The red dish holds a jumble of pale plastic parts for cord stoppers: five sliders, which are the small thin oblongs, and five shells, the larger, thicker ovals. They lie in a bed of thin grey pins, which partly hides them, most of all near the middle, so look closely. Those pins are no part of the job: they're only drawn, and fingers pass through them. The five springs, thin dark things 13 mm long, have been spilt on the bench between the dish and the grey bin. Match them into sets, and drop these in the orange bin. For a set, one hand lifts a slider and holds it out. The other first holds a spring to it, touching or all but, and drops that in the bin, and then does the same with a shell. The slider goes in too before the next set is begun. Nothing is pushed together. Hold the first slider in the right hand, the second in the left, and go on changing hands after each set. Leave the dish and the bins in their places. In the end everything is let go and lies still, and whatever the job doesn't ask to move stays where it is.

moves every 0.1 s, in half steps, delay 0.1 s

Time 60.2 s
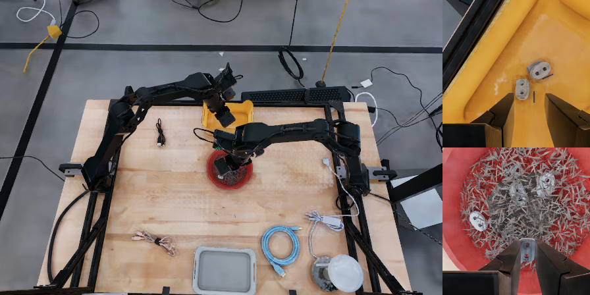C565 R513735341471596502577522560008 L501735396530594518551500414019

R554410493532458584493 L493452367504534500500
R555414491536460584493 L490472357504544502500
R559418491544464582493 L488492353506552506500
R563418491548466583493 L490500355505556510500
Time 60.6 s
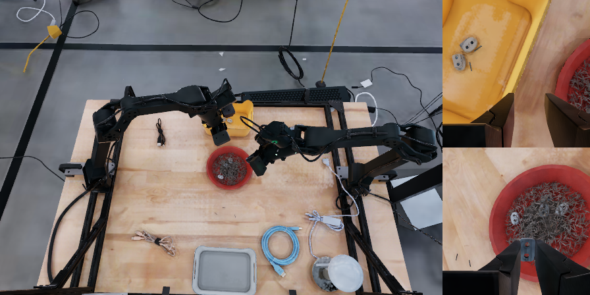C565 R526716339417556506532537587008 L499728364532594510519504402019

R569422492552474581493 L490510357505560518500
R575422490556478581493 L489516359503560522500
R585424490554486573493 L487524359503562526500
R591424489551492567493 L487530361505562526500
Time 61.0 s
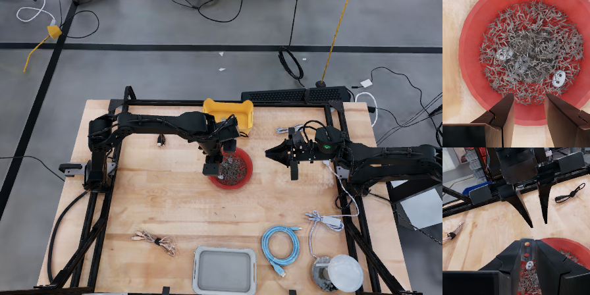C565 R541701338400504505505511599008 L497731336519598501476506403019

R573446492534498542493 L487538363505560526500
R554468493517502521493 L489544365505558524500
R526486497506502506493 L491560375505548520500
R508496498 L492570385503540518500
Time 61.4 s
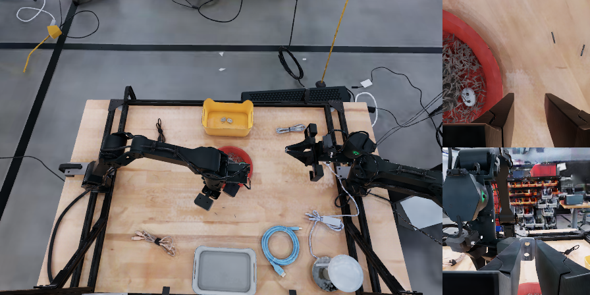C565 R551695337401487505505500600008 L495742309503600499441501419019

R502492498 L494566426501524510500
R502494498 L498554462500512502500
R500494500 L501528490
R500494498 L500510498
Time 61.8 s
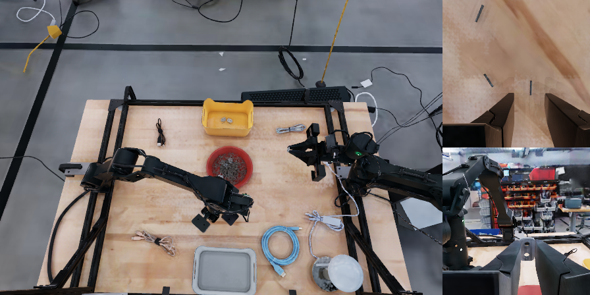C565 R551695337401487504504500600008 L495751302500600500435500424019

hold
hold
hold
hold
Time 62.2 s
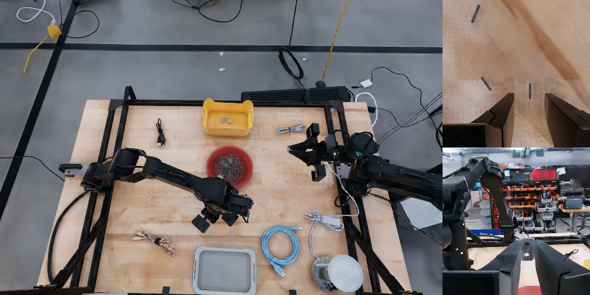C565 R551695337401487504504500600008 L494751302500600500435500424019

hold
L498508498
L498518498500498500500
L500518498
L500516498
L500512500
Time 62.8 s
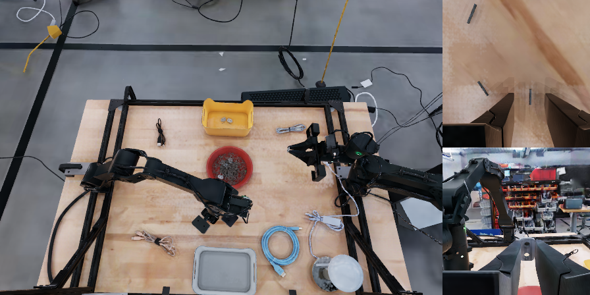C565 R551695337401487504504500600008 L494754302501600499435500424019

L500510500
L498508500500500502482
L498506500502500502482
L498506498500500502492
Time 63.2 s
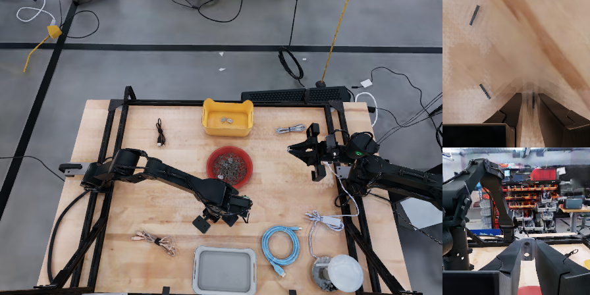C565 R551695337401487504504500600008 L495754302501600500435501424001

L498506500
L496506500
L496504500
L498484502500498498500
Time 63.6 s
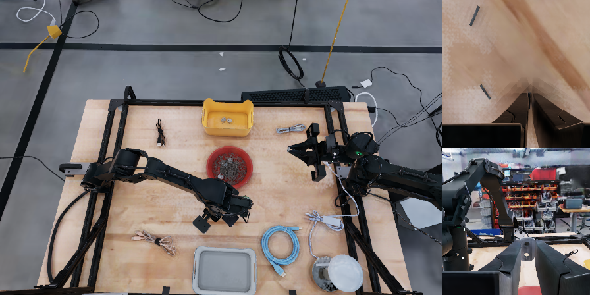C565 R551695337401487504504500600008 L495754302501600499435500424001

L502464504500496496500
L513442513497490488500
L523426521493486480500
L531426528491484476500
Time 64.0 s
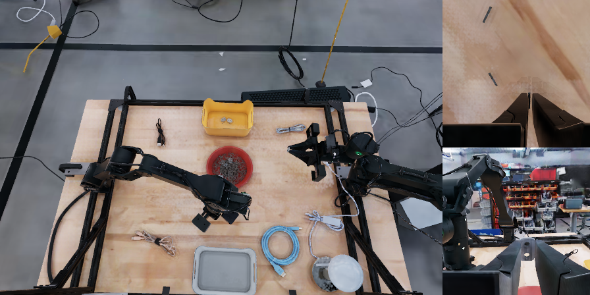C565 R551695337401487504504500600008 L498743305510599497441504419001

L532430530491482474500
L536434532489480471500
L538434534490478469500
L538436534488480469500
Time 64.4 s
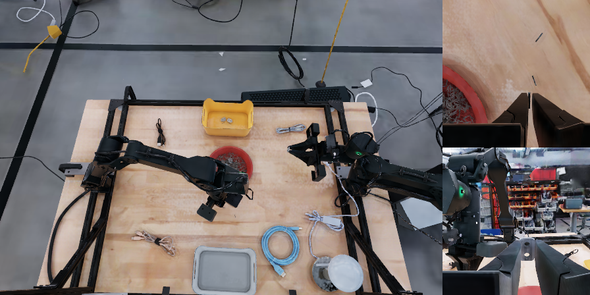C565 R551695337401487504504500600008 L504732311527596494452508412001

L538440536488480467500
L542442534488480465500
L542442536488480467500
L544444536488482467500
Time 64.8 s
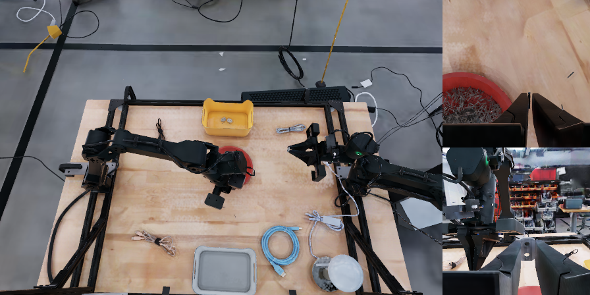C565 R551695337401487504504500600008 L513719318552585491469509405001

L544444536488482465500
L546446536488482465500
L548444537488482465500
L550446539488484467500
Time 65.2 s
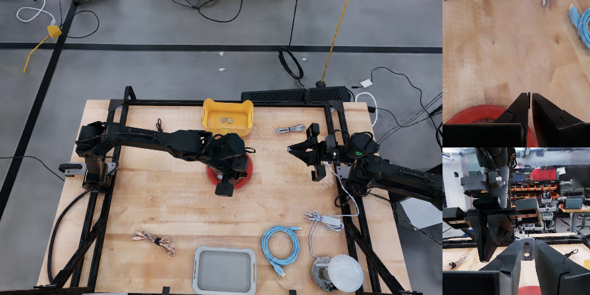C565 R551695337401487504504500600008 L523709326571570493483507402001

L552448539490486469500
L554450537489488471500
L556450537491488472500
L562454533491490474500
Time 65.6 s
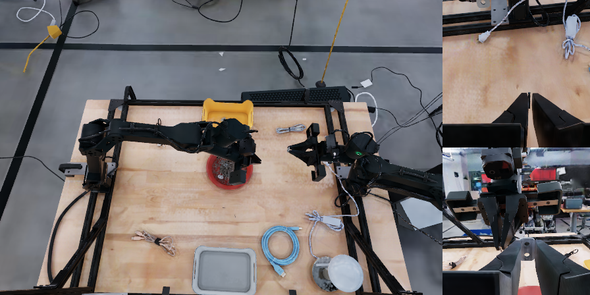C565 R551695337401487504504500600008 L534700334584554495493503400001

L566456534493492476500
L569468524495494482500
L569478516499498486500
L548488507500500496500
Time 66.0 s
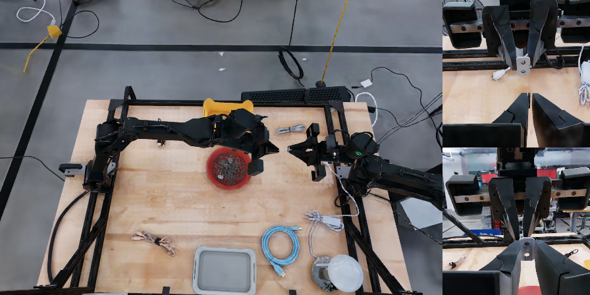C565 R551695337401487504504500600008 L548695338590544497496500400001

L528496501500500506500
L510496501
L502496500
hold
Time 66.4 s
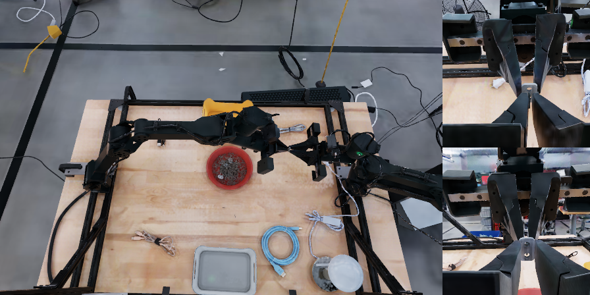C565 R551694337401486504504500600008 L550694338588547497496500400001

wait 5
L484502505500498496506
L467504512500496492500
L444510533500492506500
L431514552499488520500
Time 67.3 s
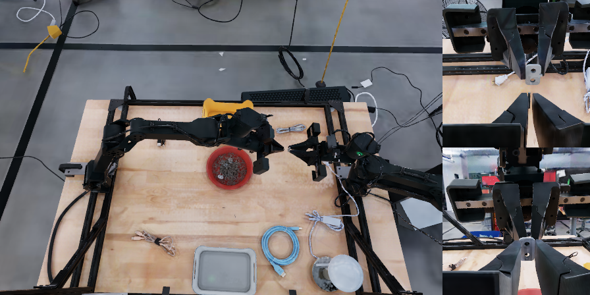C565 R551694337401486504504500600008 L542697342588548500500500400001

L429518562497484524500
L432524565497482524500
L436524567497482524500
L438526569497482526500
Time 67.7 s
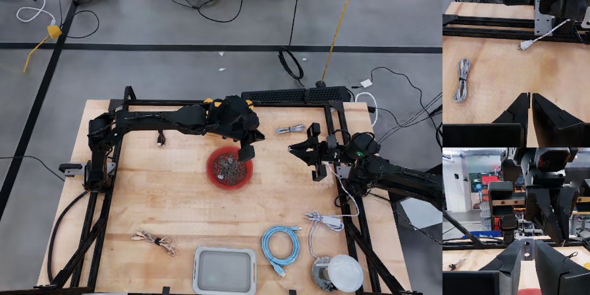C565 R551694337401486504504500600008 L529702356577563509512499401001

L440530571495480528500
L442532569495480528500
L444534569493480528500
L446538569493480528500
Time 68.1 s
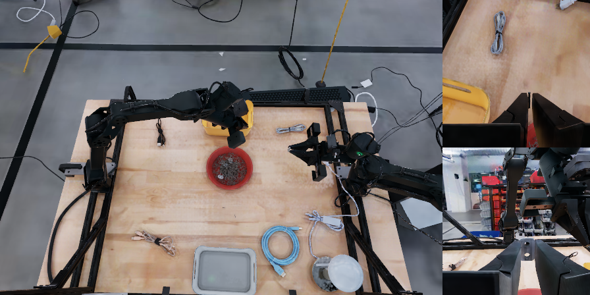C565 R551694337401486504504500600008 L517709370562577515526498403001

L448544567493480528500
L450544567493478526500
L452550566493480526500
L455554564491480524500
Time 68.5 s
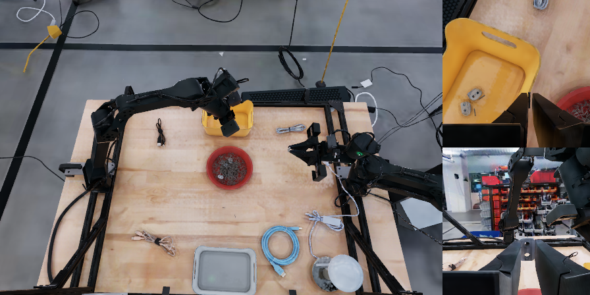C565 R551694337401486504504500600008 L507719383544588518540499408001

L459562558491482520500
L461566556493484518500
L471576547495486514500
L478582539495490510500
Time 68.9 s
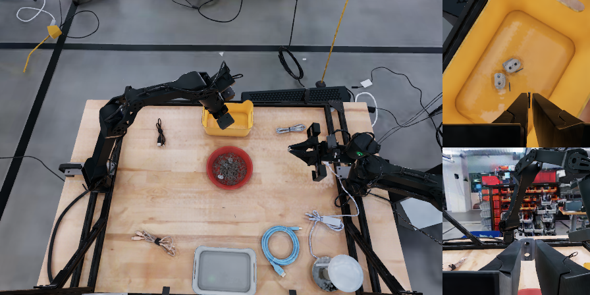C565 R551694337401486504504500600008 L499733394531593518549500413001

L487570523498494504500
L495554510
L500524502
L502506500
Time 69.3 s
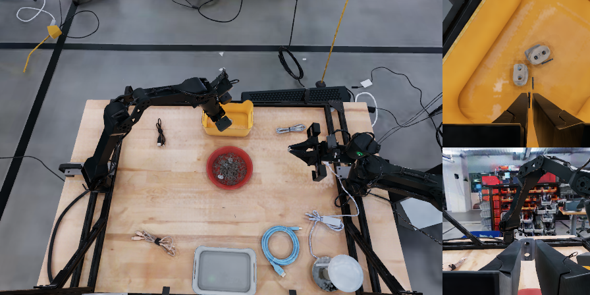C565 R551694337401486504504500600008 L498743396530594518551500414001

hold
hold
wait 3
L500480498500500500523
L500462496500500500523
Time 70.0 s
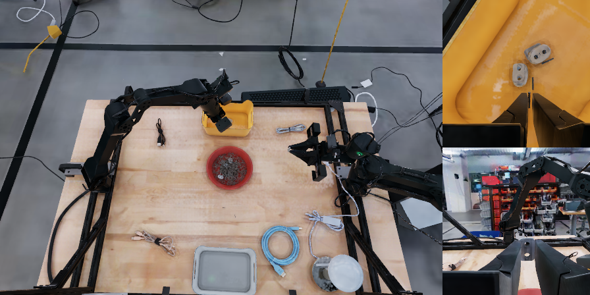C565 R551694337401486504504500600008 L498742396530594518551500414008

L508436468494492496515
L515420443488482493500
L521444415476456493500
L521476401466436492500
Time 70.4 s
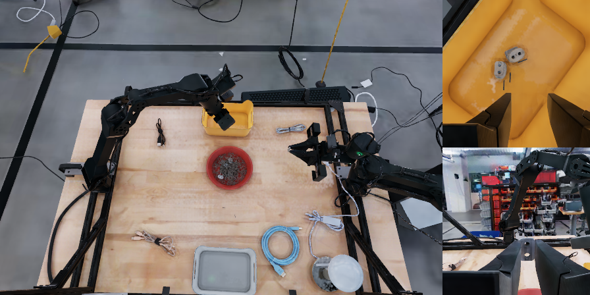C565 R551694337401486504504500600008 L501728383530594515568490427023

L521508399462424502500
L521522405459422512500
L519538413463420518500
L516552417469418522500
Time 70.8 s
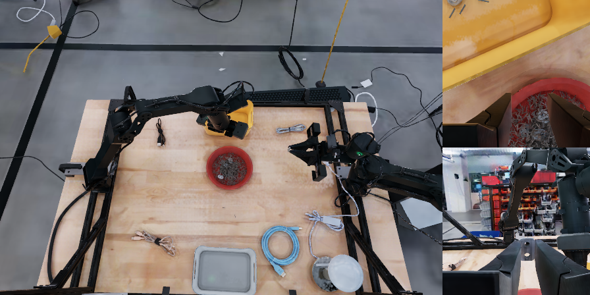C565 R551694337401486504504500600008 L505732367519598506594483470023

L516568427479432523500
L513584435485446523500
L506572460491474518500
L503554482495492514500
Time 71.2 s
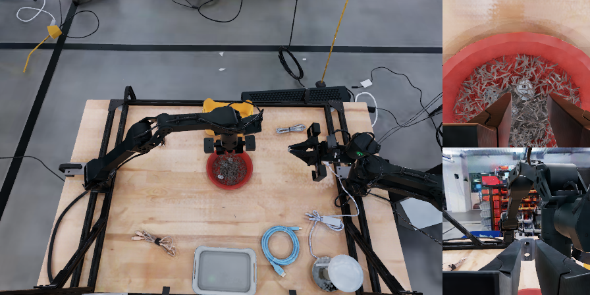C565 R551694337401486504504500600008 L507747353503600499599497510023

L500526498500500508500
L500508500
hold
hold
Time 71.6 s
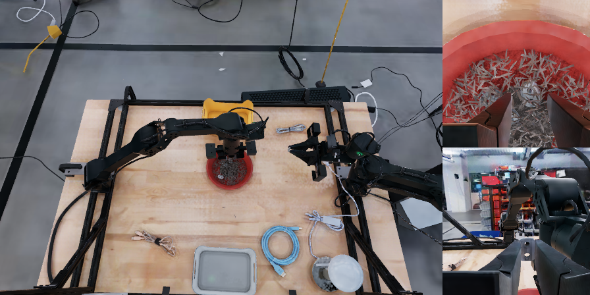C565 R551694337401486504504500600008 L507750353500600499600500509023

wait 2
L502506500
L504514500
L502518498
L500516500
L498512502
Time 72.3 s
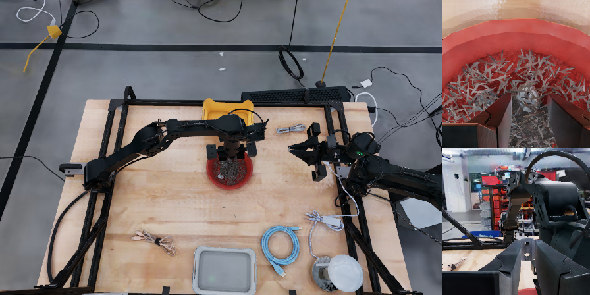C565 R551694337401486504504500600008 L508752353500600499600500509023

L496512502
L498506500500500500477
L498504500500502500477
L498504500500502500488
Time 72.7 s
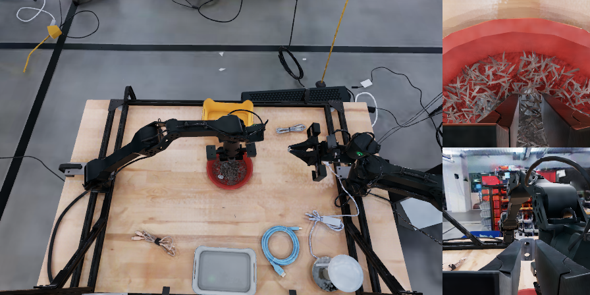C565 R551694337401486504504500600008 L508753353501600499600500509013

L498504500500500500488
L498504500500500502488
L500484500500504496490
L502466498500510492490
